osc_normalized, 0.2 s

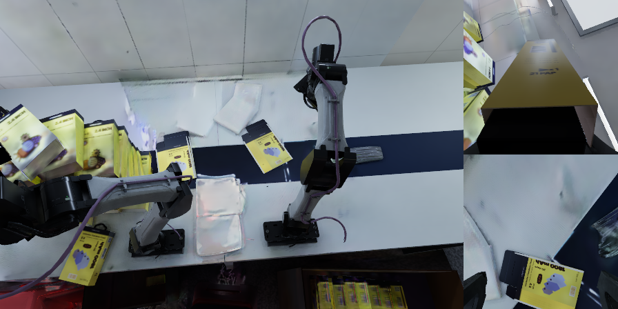R 399 -347 298, 41 -24 -88, -78 -59 -21, 81. L 76 452 588, 67 74 6, 21 -27 94, 44. Camera -145 -22 968, 46 -3 -89, -8 -100 -1

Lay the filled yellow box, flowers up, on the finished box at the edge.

[0.000, 0.000, 0.000, 0.000, 0.000, 0.000, -0.84, -0.118, 0.039, -0.036, -0.036, 0.006, 0.085, 0.34]
